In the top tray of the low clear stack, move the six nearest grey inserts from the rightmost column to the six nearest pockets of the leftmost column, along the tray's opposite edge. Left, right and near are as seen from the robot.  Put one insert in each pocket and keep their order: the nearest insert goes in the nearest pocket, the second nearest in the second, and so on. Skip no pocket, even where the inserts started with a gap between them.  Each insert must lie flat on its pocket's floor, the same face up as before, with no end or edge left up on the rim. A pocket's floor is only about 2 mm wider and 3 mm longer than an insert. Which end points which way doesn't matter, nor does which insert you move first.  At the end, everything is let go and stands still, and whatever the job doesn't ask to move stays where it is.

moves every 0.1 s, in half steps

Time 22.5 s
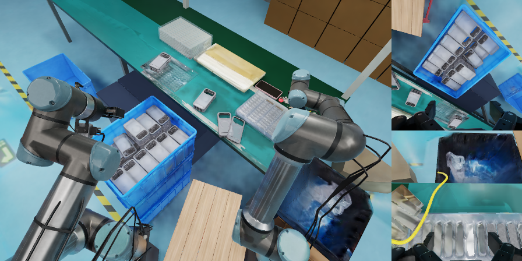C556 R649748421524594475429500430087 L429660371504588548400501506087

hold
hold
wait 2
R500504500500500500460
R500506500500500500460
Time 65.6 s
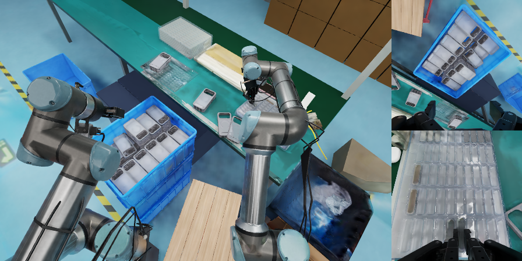C556 R594747463524594476429500430013 L429660371504588548400501506087

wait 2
R498504501
R498506501
R500508500
R500508500
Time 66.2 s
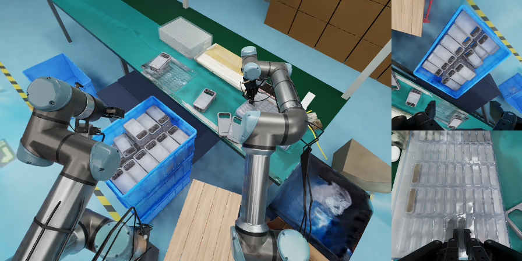C556 R593748463524594475429500430013 L429660371504588548400501506087

R500508500
R500508500
R500510500
R500510500
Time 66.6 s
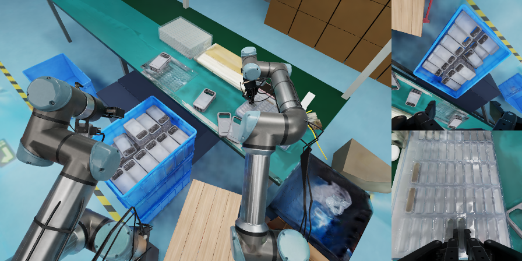C556 R593749463524594475429500430013 L429660371504588548400501506087

R500510500
R500510500
R500510500
R500510500
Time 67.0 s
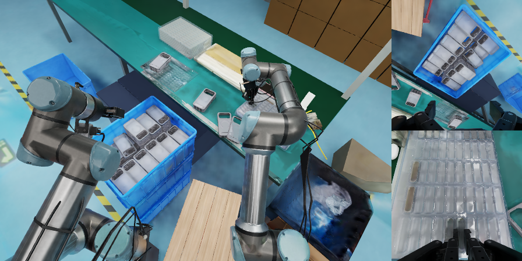C556 R593750463524594475429500430013 L429660371504588548400501506087

R500508500
R500506500
hold
hold
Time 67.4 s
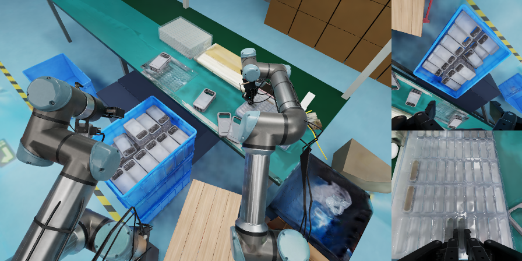C556 R593751463524594475429500430013 L429660371504588548400501506087

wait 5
R500498500500500500507
R500498500500502500507
R500498500500500500507
R500498500500500500507
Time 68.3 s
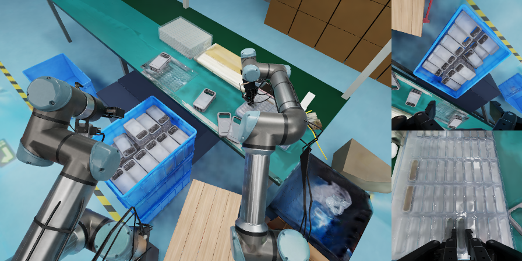C556 R593751463524594475429500430018 L429660371504588548400501506087

R500486500
R500474500
R500474500
R500476500
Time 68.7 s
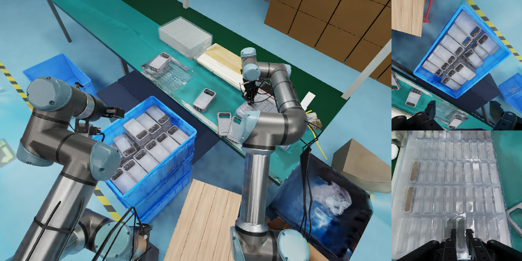C556 R593749463524594475429499430020 L429660371504588548400501506087

R501482502
R501488502
R501492502
hold
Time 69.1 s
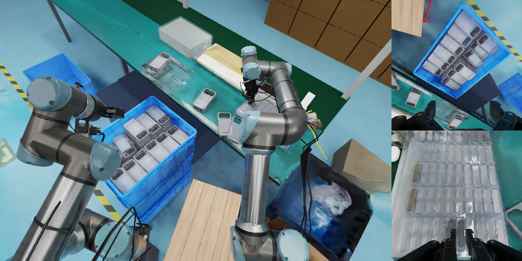C556 R593748463524594475429499430020 L429660371504588548400501506087

hold
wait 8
R509502495
R530500483
R564498464
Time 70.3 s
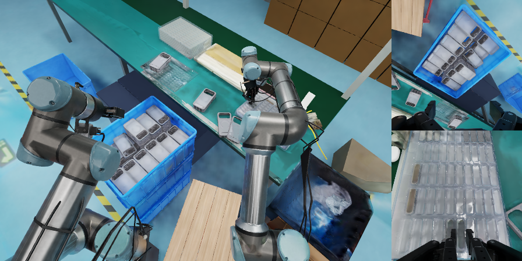C556 R594748462524594475429499430020 L429660371504588548400501506087

R602492438
R634490408
R659492377
R669494345
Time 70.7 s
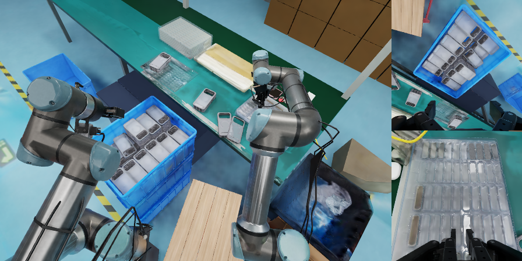C556 R609747453524594475429499430020 L429660371504588548400501506087

R669498320
R659502303
R640506296
R615508303
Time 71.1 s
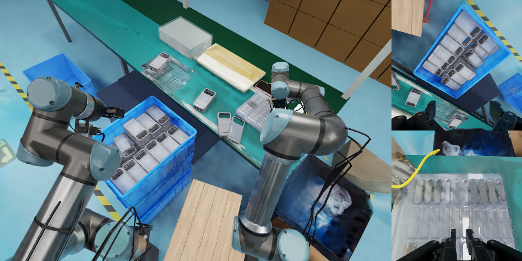C556 R628748431524594475429499430020 L429660371504588548400501506087

R589510326
R560508366
R538506411
R520502447
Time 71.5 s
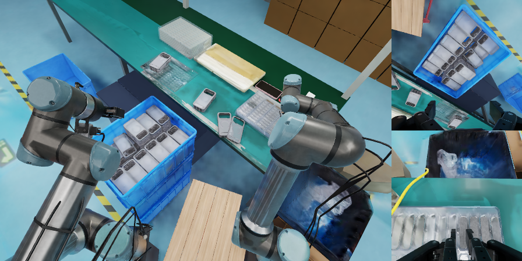C556 R637749414524594475429499430020 L429660371504588548400501506087

R510500473
R506498487
R503498495
R501498497
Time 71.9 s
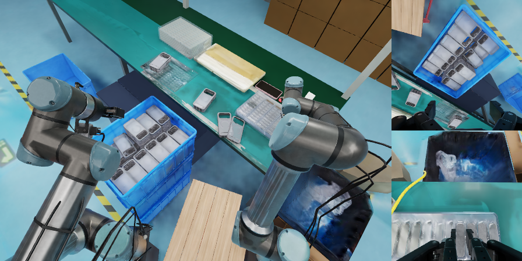C556 R638749411524594475429499430020 L429660371504588548400501506087

R502498499
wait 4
R501502502
R501504502
R501506502
R501508502
R498510501
R498512501
R498512501
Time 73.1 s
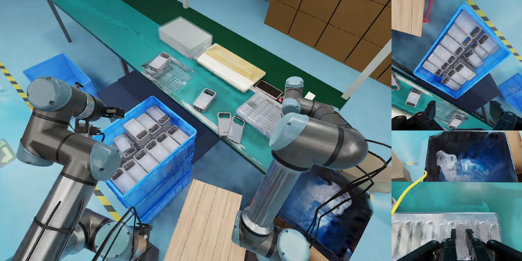C556 R638749411524594476429500430020 L429660371504588548400501506087

R497512499
R499514498
R499514498
R499514498
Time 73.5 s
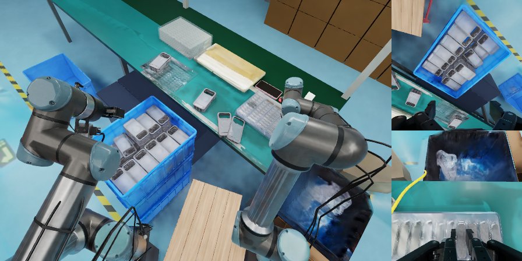C556 R638750411524594476429500430020 L429660371504588548400501506087

R497512499
R497510499
R497508499
R497508499
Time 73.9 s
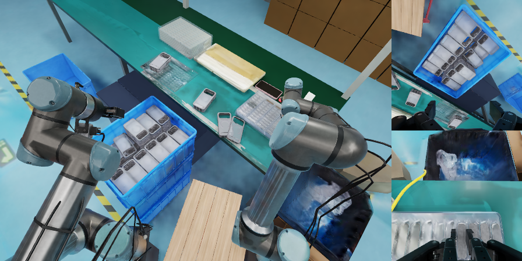C556 R638751411524594476429500430020 L429660371504588548400501506087

R497506499
R499506498
R499504498
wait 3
R499500498500500500492
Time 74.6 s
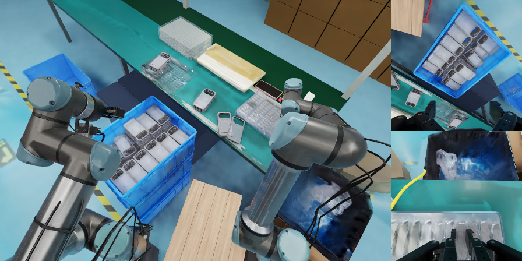C556 R638752411524594476429500430020 L429660371504588548400501506087

R499500498500500500492
R499500498500500500492
hold
R500486500
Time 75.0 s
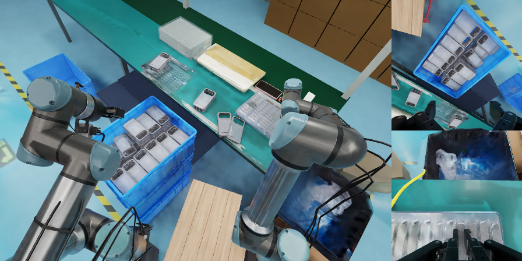C556 R638752411524594476429500430013 L429660371504588548400501506087

R500474500
R500466500
R501468502
R501472504
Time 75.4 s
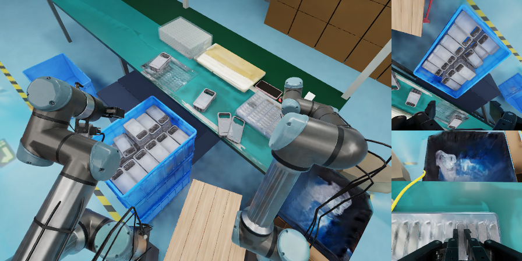C556 R638750410524594475429499430013 L429660371504588548400501506087

R501482504
R501486504
R501490504
R503490501
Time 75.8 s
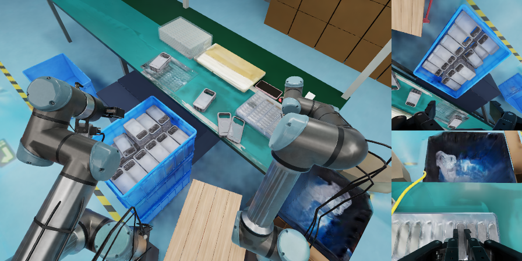C556 R638749411524594475429499430013 L429660371504588548400501506087

R503492501
R503494501
hold
hold
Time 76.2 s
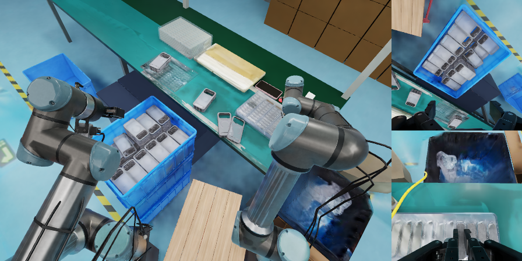C556 R638748411524594476429500430013 L429660371504588548400501506087

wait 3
R490502508
R482500517
R472500524
R469502527
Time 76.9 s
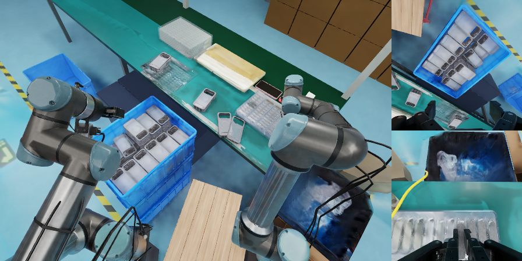C556 R637747412524594476429500430013 L429660371504588548400501506087

R468502530
R467502532
R465500533
R463500534
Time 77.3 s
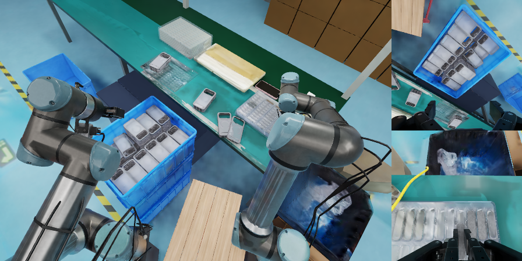C556 R633747416524594476429500430013 L429660371504588548400501506087

R463500534
R463502534
R463502536
R470502529
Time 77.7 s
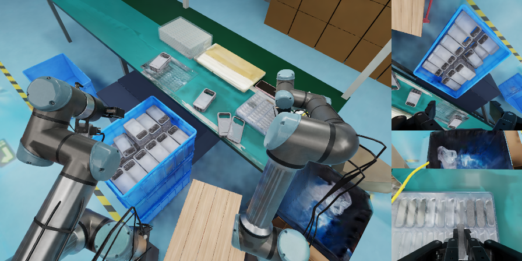C556 R629746420524594476429500430013 L429660371504588548400501506087

R470502529
R468502530
R466502531
R465502533
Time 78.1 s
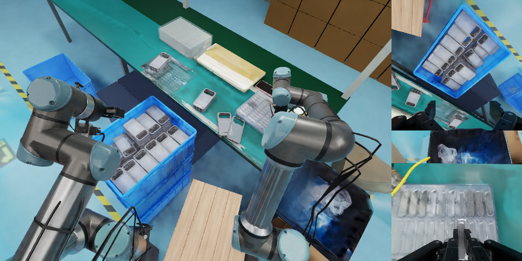C556 R625746424524594476429500430013 L429660371504588548400501506087

R463502534
R463504534
R463504536
R470504529
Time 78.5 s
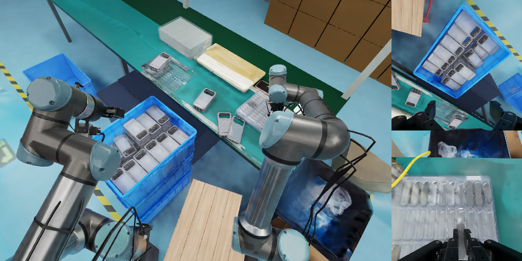C556 R621746428524594476429500430013 L429660371504588548400501506087

R470504529
R468504530
R466504531
R465504533
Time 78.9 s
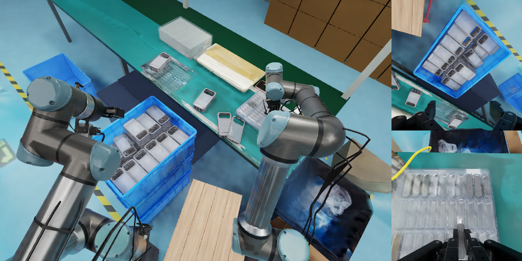C556 R618746431524594476429500430013 L429660371504588548400501506087

R463504534
R463504534
R461504534
R469504527
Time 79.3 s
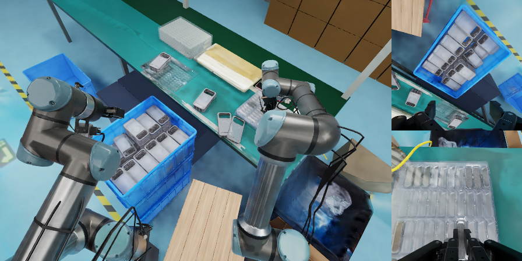C556 R614746436524594476429500430013 L429660371504588548400501506087

R469506527
R468506530
R466506531
R465506533
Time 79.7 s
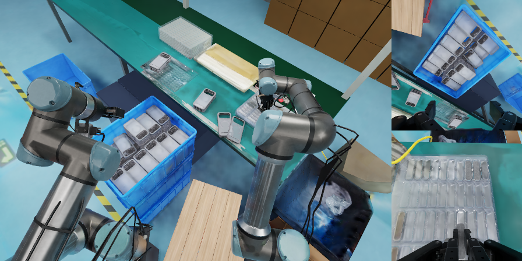C556 R610746439524594476429500430013 L429660371504588548400501506087

R463506534
R463506534
R463506534
R469506527
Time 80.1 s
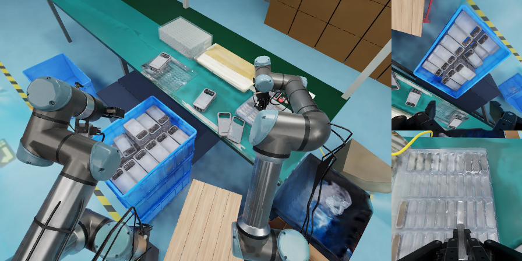C556 R607747443524594476429500430013 L429660371504588548400501506087

R470506529
R468508530
R466508531
R464508531
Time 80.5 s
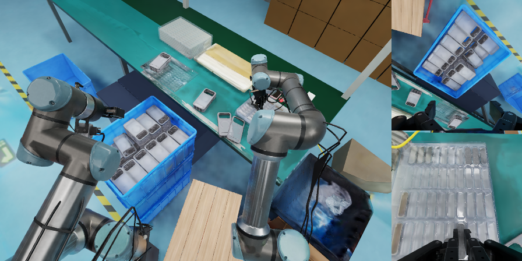C556 R603747447524594476429500430013 L429660371504588548400501506087

R466508531
R467508528
R471508527
R474508524
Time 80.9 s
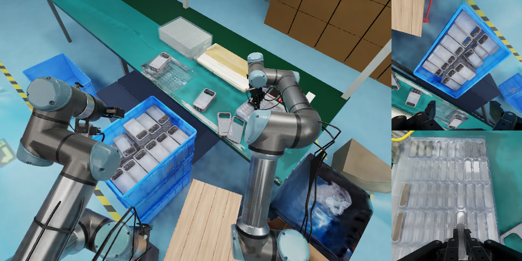C556 R599747451524594476429500430013 L429660371504588548400501506087

R475506521
R480506517
R480506515
R482506515
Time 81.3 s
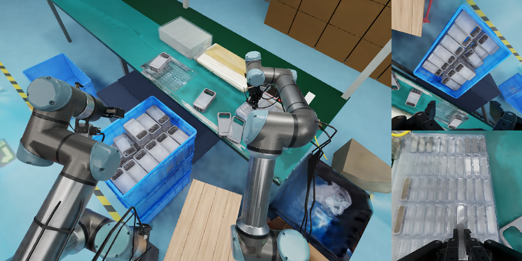C556 R597747453524594476429500430013 L429660371504588548400501506087

R484506514
R486506513
R485506511
R487506511
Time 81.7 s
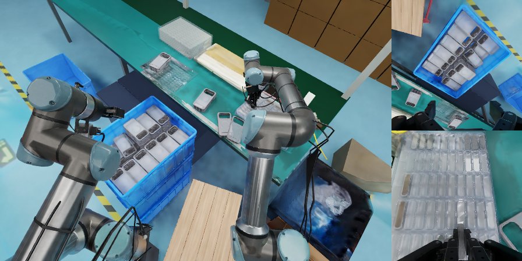C556 R595748455524594476429500430013 L429660371504588548400501506087

R486506509
R488506508
R490506508
R489506506
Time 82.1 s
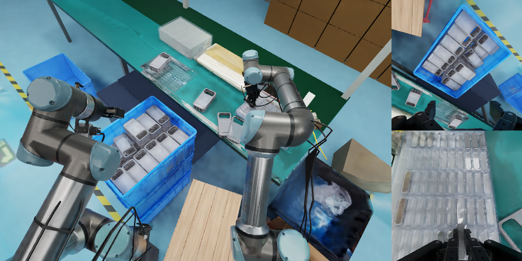C556 R594748456524594476429500430013 L429660371504588548400501506087

R491506505
R491506505
R491506505
R491506505
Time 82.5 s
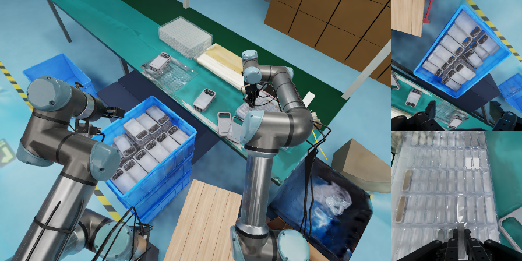C556 R593748456524594476429500430013 L429660371504588548400501506087

R491506505
R491506505
R491506505
R491506505
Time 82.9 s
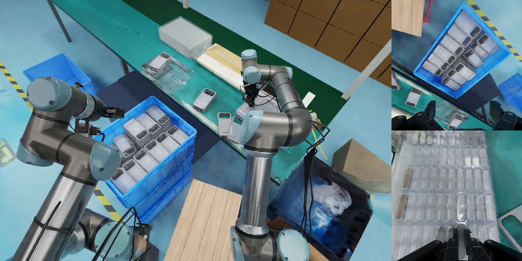C556 R593748457524594476429500430013 L429660371504588548400501506087

R491506505
R493506504
R494504502
R496504501
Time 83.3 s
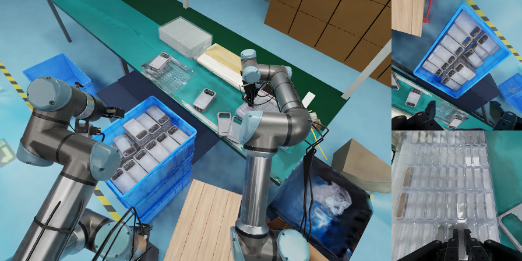C556 R592748458524594476429500430013 L429660371504588548400501506087

R496504501
R496504499
R497504499
R497504499
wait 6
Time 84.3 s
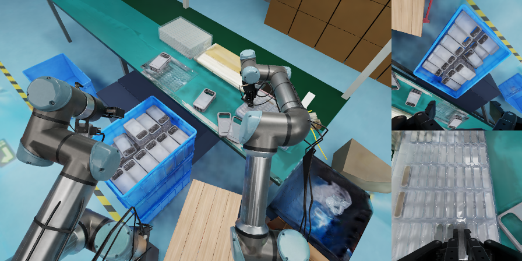C556 R591749458524594476429500430013 L429660371504588548400501506087

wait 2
R501500502
R501502502
R500504500
R500506500
R500508500
R500510500
R500510500
R500510500
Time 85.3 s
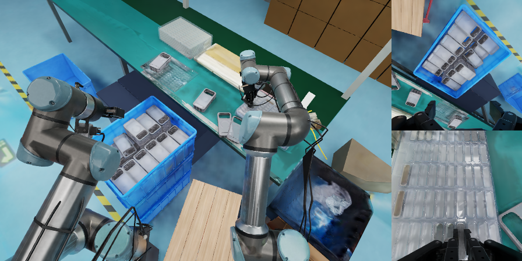C556 R591750458524594476429500430013 L429660371504588548400501506087

R499510498
R499508498
R499506498
R500504500
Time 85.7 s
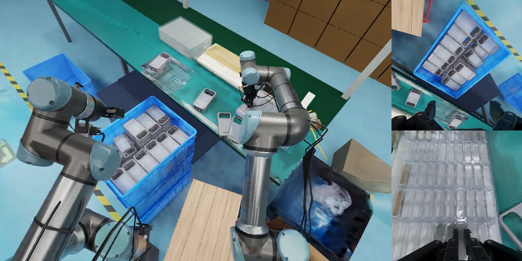C556 R591751458524594476429500430013 L429660371504588548400501506087

hold
hold
hold
hold
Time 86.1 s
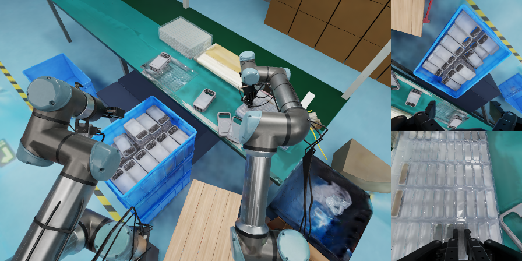C556 R591751458524594476429500430013 L429660371504588548400501506087

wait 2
R500500500500500500507
R499500498500502500507
R499500498500500500507
R499500498500500500507
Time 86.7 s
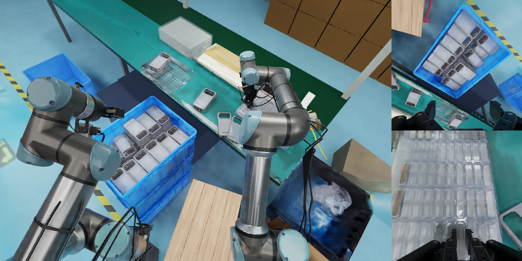C556 R591751458524594476429500430019 L429660371504588548400501506087

R500488500
R500476500
R500472500
R501472502
